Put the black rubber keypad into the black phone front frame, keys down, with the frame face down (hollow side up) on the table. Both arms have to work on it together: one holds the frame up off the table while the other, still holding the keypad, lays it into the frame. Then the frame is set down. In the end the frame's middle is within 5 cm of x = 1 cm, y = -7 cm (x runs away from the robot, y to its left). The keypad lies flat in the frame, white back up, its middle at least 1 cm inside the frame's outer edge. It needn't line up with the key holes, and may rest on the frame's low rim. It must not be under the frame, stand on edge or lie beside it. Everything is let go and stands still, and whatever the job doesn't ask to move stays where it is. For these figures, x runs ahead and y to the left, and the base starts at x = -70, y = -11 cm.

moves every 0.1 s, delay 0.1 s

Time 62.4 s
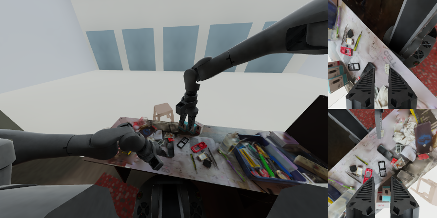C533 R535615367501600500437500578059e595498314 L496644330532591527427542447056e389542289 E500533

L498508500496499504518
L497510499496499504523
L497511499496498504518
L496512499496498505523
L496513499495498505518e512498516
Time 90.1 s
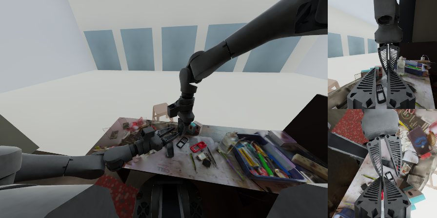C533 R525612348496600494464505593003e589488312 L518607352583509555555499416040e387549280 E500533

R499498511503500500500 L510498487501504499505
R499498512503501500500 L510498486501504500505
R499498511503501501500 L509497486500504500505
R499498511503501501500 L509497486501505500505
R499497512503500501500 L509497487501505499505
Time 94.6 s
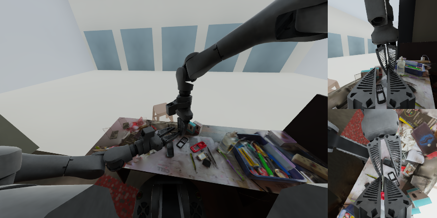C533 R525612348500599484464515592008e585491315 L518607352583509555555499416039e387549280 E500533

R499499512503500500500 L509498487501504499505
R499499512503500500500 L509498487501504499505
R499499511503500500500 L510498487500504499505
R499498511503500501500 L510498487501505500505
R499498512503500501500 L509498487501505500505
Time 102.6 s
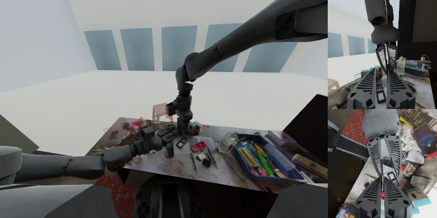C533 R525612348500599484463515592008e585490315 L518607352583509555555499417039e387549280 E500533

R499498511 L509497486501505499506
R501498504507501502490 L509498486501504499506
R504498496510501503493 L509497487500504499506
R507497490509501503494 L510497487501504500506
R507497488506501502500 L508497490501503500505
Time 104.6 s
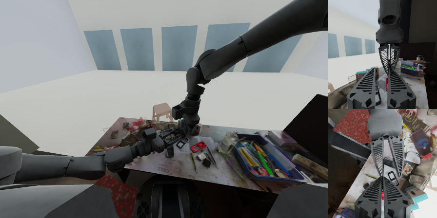C533 R528611343493600495462502592003e597487308 L522606347586508551551499414044e387549281 E500533

R514502509502502497498 L497501502
R514502509502502497498 L497501502
R514502509502502497498 L497501502
R514502509502502497498 L497501502
R514502509502502497498 L497501502
R514502509502502497498 L497501502
R514502509502502497498 L497501502
R514502509502502497498 L497501502
R513502509502502497498 L497501502
R511504507499502500498 L497501502
R509505505496502502498 L497501502
R509505505496502502498 L497501502
R508506504496501503498 L497500502
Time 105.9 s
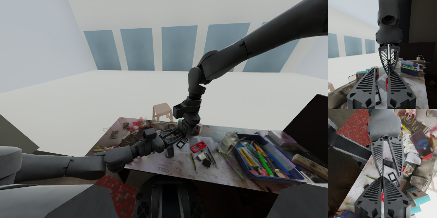C533 R528611343489599490462505593003e600490308 L521606347586508551551499414044e387549281 E500533

R507507503495501505497 L497500502
R507507503495502504497 L498499502
R506507502496502506497 L498498501
R505508501496502508496 L499497501
R506507502497502505496 L499496501
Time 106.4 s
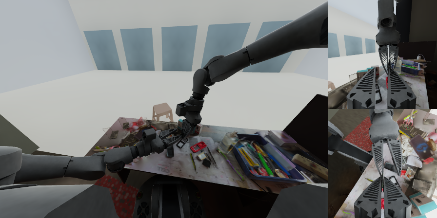C533 R527613343478596483462507592004e604495307 L521608348585509551551499414044e387549281 E500533

R507505502 L500495501
R507505502 L500494501
R508505502 L500494501
R508504502 L500494501
R507504502 L500494501
R507504502 L500494501
R507504502 L500494501
R507504502 L500494501
R507504502 L500494501
R507504502 L500494501
R507504502 L500494501
R507504502 L500494501
R509503503 L500494501
R511502503501501499496 L500494501
R513501504 L500494501
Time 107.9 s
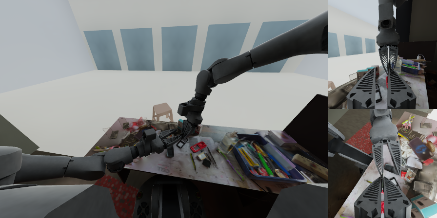C533 R527613343474595481462508592004e607498306 L521608347585510551551499414043e387549280 E500533

R513502505502501498496 L499495502
R513502506502501498496 L499496502
R515502507502501498496 L499497502
R515503507502501498496 L498497502
R514504507502502497496 L498498503
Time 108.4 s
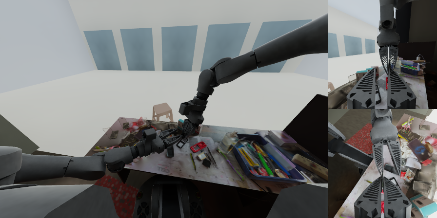C533 R528612343472594482462506592004e609498304 L522607347586509551551499414044e387549281 E500533

R514504507501502497496 L497499503
R514504507501502497497 L497499503
R513505507501502497496 L497499503
R513505507501502497497 L497499503
R513505507501501497496 L497499503
R513505507501501497497 L497499503
R513505507501502497497 L497499503
R513505507501502497497 L497499503
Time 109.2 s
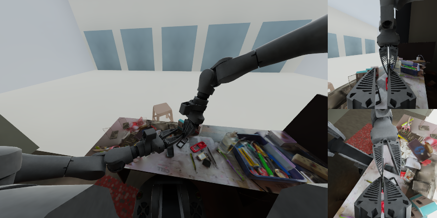C533 R528612343472595483462506592004e609497304 L522607347586508551551499414044e387549281 E500533

R513505507501502497497 L497499503
R513505507501502497497 L497499503
R500500500500500500496 L496499503
L496499503
L497499503
L497499502
L498499502
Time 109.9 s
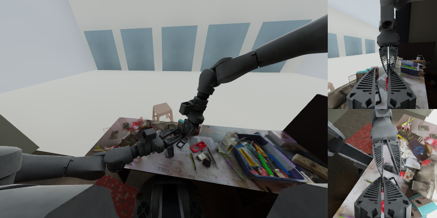C533 R528612343472595483461505592004e609497304 L521607347586508551551499414044e387549280 E500533

L498500502
L498500502
L498499502
L498499502
L498500502
L499500502
L499499502
L499499502
L499500502
L499500502
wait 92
L496499499
L494499498
L493499498
R503501502 L493499499
R504502503 L492499500
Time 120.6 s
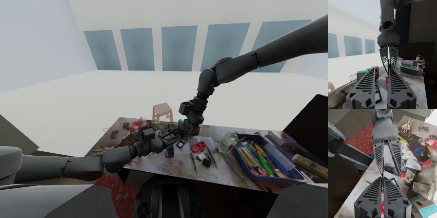C533 R527611342471594482461506592004e609497304 L520606346586508551551499414045e386548279 E500533

R505502505 L492499501
R506502505 L492500501
R507502506 L491500501
R508503506 L492500501
R509503506 L493501501
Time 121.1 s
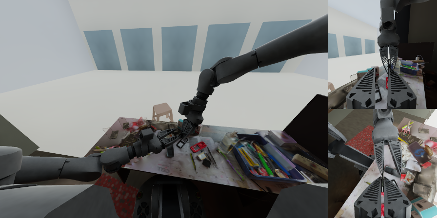C533 R525611342470594481461506592004e609497304 L518606346586508550550499414045e386548279 E500533

R509503506501501497496 L493501502
R509503507501501497496 L494501502
R509503507501501498496 L494501502
R510504507502501498496 L495501502
R510504507502501497496 L495501502
R512504508502501497496 L500500500500500500500
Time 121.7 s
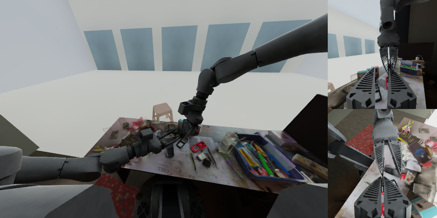C533 R525611342471594482461506592004e609497304 L518606346586508550551499414046e386548278 E500533

R510504507 L500500500
R510504507 L500501501
R509503507 L504501502
R508503507 L509501504
R507503506 L507501503
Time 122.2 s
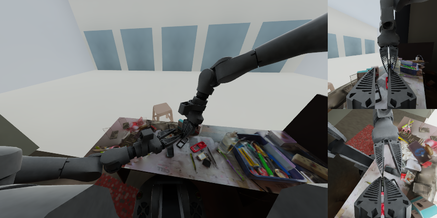C533 R526611342471594482461506592005e609497304 L519606346586508550551499414045e386548279 E500533

R504502504 L503500501
R502501503
R502501503
R501500502
R503501503
R504501503
R505501503
R505501503
R506501504
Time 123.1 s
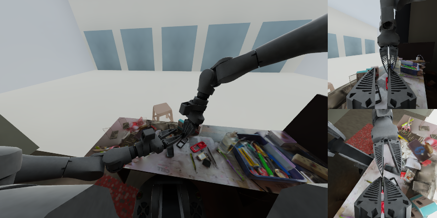C533 R528611343472594482461506592005e609497304 L520606347586508550551499414045e387549280 E500533

R506501504
R506501504
R506501504
R505501504
R505502504
R505502504
R505502504
R505502504
R505502504
R505502504
R505502504
R505502504
R505502504
R505502504
R505502504
R505502504
R505502504
R505502503
R505502503
R505502504
R505502504
R505502504
R505502503
R505502503
R505502503
R505502503
R505502504
R505501503
R505501503
R505502503
R504502503
R504502503
R505502503
R505502503
R504502503
R504502503
R504502503
R504502503
R504502503
R504502503
R504502503
R504502503
R504502503
R504502503
R504502503
R504502503
R504502503
R504502503
R504502503
R504502503
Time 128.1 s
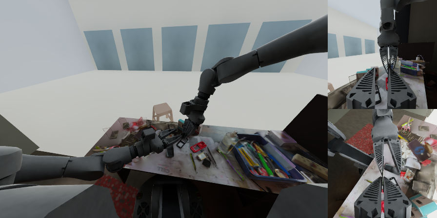C533 R528611343472594482461506592005e610497304 L520606347586508550550499414045e387549280 E500533

R504502503
R504502503
R504502503
R504502503
R504502503
R504501503
R504501503
R504502503
R504502503
R504502503
R504502503
R504501503
R504501503
R504502503
R504502503
R504502503
R504501503
R504501503
R504502503
R504502502
R504502502
R503502503
R503502503
R504501503
R504501503
R503502502
R503502502
R504502502500500500514
R504501502500500500507
R502501502
R497500500
R498500500
R498499500
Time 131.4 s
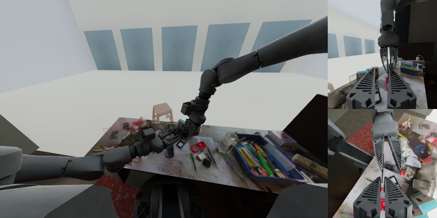C533 R530612344473595483461506592011e609496304 L520606347586508550551499414045e387549280 E500533

R498499501
R497499500502500496500
R496499499504501493500
R496498496506501490500
R496497496506501489500
R496497496506501488500
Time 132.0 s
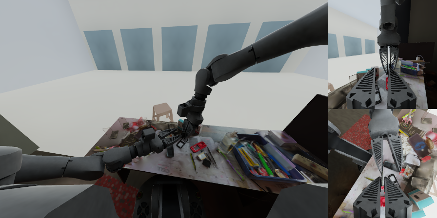C533 R529612344482598489463504593011e604492305 L520606347586508550551499414045e386549280 E500533

R498499497506501489500
R499499496505501490500
R500499497502501494500
hold
R500499499500500500495
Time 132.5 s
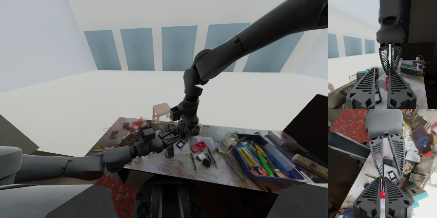C533 R528611343496600497465502594011e594485309 L520606347586508550551499414045e387549280 E500533

R500499499500500500495
R500499499500500500494
hold
hold
hold
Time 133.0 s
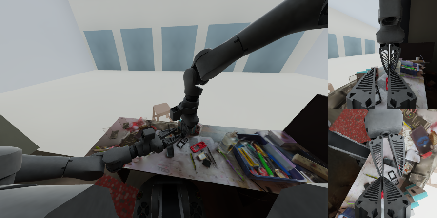C533 R528611343496600497465501594002e594485308 L520606347586508550550499414045e387549280 E500533

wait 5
R504500501
R507500502
R507501502
R508501504
R510501505 L499502501
R511501505 L499502501
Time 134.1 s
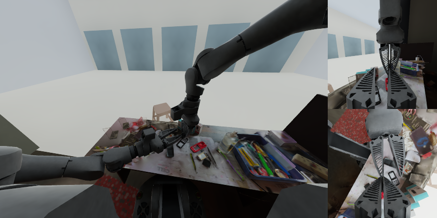C533 R528611342495600496465502594002e595485308 L521605346586507550550500413045e387549280 E500533

R512502506 L499502502
R514502507 L498502502
R514502508 L498502502
R514503508501501497498 L497502502
R514503509502501497498 L497503503
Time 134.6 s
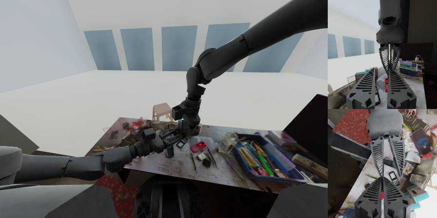C533 R528611342494600495464502593002e596485307 L521605346587507549550499413045e387549280 E500533

R514503509502501497498 L497503503
R514503509502501497498 L497503503
R514503509502501497498 L497503503
R514503509502501497498 L497503503
R513503509502501497498 L497503503
R513503509502501497498 L497503503
R513503509502501497498 L497503503
R513503509502501497498 L497503503
R513503509502501497498 L497503503
R513503509502501497498 L497503503
R513503509502501497498 L497503503
R513503508502501497499 L497503503
R513503508501501497498 L497503503
R513503508501501497498 L497502502
R513503508502501497498 L497503502
R513503508502501497498 L497503503
R513503508502501497498 L497503503
R513503508502501497498 L497503502
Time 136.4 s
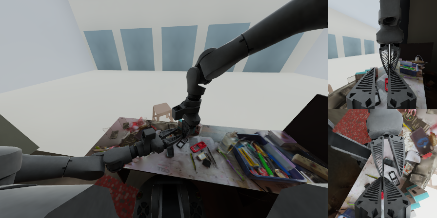C533 R529611342494600495464502593002e596485307 L521605346587507549550500413045e387549280 E500533

R513503508501501497498 L497503502
R513503508501501497498 L497503502
R513503508502501497498 L497503503
R513503508502501497498 L497503503
R513503508502501497498 L497503502
R513503508501501497498 L497503502
R513503507501501497498 L497503502
R513503508502501497498 L497503502
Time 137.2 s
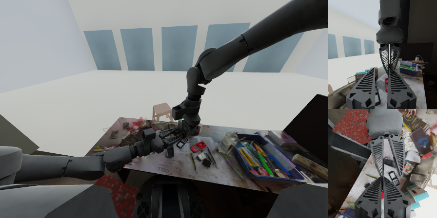C533 R529610342494600495464502593002e596485307 L521605346587507550550500413045e387549280 E500533

R513503508502501497498 L497503502
R513503507502501497498 L497503502
R513503507 L497503502
R513503508 L497503502
R512503508 L497503502
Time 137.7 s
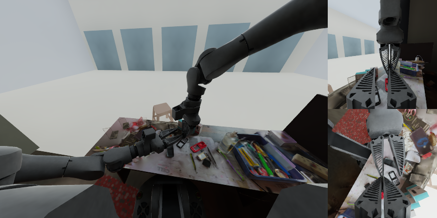C533 R529611342494600496464502593002e596485307 L521605346587507550550500413045e387549280 E500533

R512503507 L497503502
R513503507 L497503502
R513503508 L497502502
R512503507 L497502502
R512503507 L497503502
R513503508 L497503502
R512503508 L497503502
R512503508 L497502503
R513503508 L497502503
R512503508 L497503502
R512503508 L497503502
R513503508 L497503502
R512502508 L497502502
R512503507 L497502502
R512503508 L497503503
R512503508 L497503502
R512503508 L497502502
R512503508 L497502503
R512502508 L497503502
R512502508 L497503502
R512503508 L497503502
R512503508 L497502502
R512503508 L497502503
R512503508 L497503503
R512503508 L497503502
R512502508 L497502502
R512502508 L497502502
R512503507 L497503502
R512503508 L497503502
R512503508 L497502503
R512503508 L497502503
R512503508 L497503502
R512502508 L497503502
R512502508 L497502502
R512503507 L497502502
R512503507 L497503502
R512503508 L497503502
R512503508 L497502503
R512503507 L497502503
R512503508 L497503502
R512503508 L497503502
R512503508 L497503502
R512502508 L497502502
R512502508 L497502502
R512503507 L497503503
R512503507 L497503502
R512503508 L497503502
R512503508 L497502502
R512503507 L497502502
R512502507 L497503503
R512503508 L497503502
R512503508 L497502502
R512503507 L497502502
R512502508 L497503502
R512503508 L497503502
R512503507 L497502503
R512503507 L497502503
R512503508 L497503502
R512502508 L497503502
R512502507 L497502502
R512503507 L497502502
R512503508 L497503502
R512503507500501497498 L497503502
R512503507498500497498 L497502503
R512503507498500496498 L497503503
R512503507498500496498 L497503502
R512503507499501496497 L497503502
R512503507501501497496 L497503502
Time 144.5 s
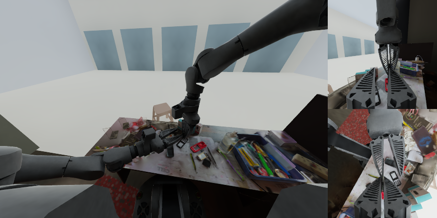C533 R529610342495599491464507593004e595486308 L521605346587507550550500413045e387549280 E500533

R512503507502500497496 L497503502
R512503507502500497496 L497503502
R512503508501501497496 L497503502
R512503508501501497496 L497502502
R512503507502501497496 L497502502
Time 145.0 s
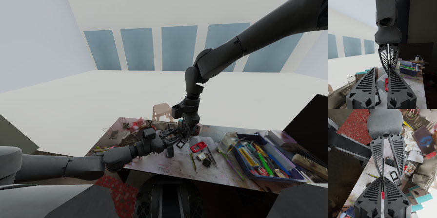C533 R529611342495599490464507593005e594486309 L521605346587507550550500413045e387549280 E500533

R512503508502500497496 L497503502
R512503508502501497496 L497502502
R512502507501501497496 L497502502
R512502507501501497496 L497502502
R512503508502501497496 L497502502
R512503508502501497496 L497502503
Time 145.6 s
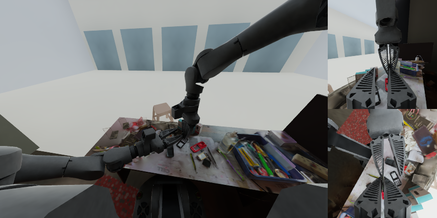C533 R529611342495599491464507593005e594486309 L521605346587507550550500413045e387549280 E500533

R512503507502501497496 L497502502
R512502507501501497496 L497502502
R512502507501501497496 L497502502
R512502507501501497496 L497502503
R512503508502501497496 L497502503
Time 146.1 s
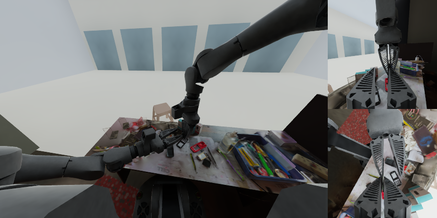C533 R529611342496599491464507593005e594486309 L521605346587507550550500413045e387549280 E500533

R512503508502501497496 L497502502
R512503507502501497496 L497502502
R512503507501501497496 L497502503
R512502507 L497502503
R512502508 L497502502
R511502508502501498496 L497502502
